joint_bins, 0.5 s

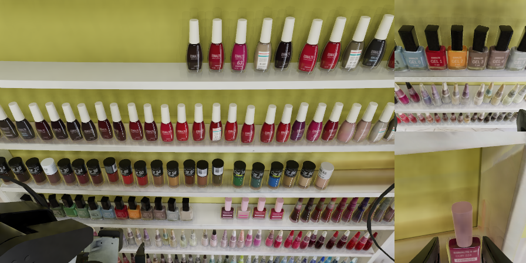R joints -37 117 47 63 -29 -3, 449 -484 69, 99 -14 -10, -14 -99 -1, 35. L joints -22 129 17 89 -20 -9, 357 170 -69, 93 0 -37, 0 -100 0, 97. Camera 66 -16 503, 77 3 -63, 2 -100 -1

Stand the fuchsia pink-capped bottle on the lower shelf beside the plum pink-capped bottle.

137 128 145 99 144 125 95 128 128 128 128 128 128 254
